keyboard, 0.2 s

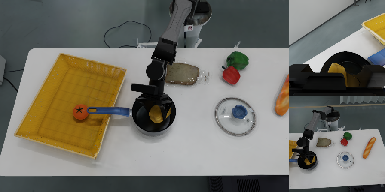R 55 775 260, -11 51 -85, -85 39 35, 55. Camera 853, 0 91 41, 100 0 0

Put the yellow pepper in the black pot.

> d1 f8 i1 x40
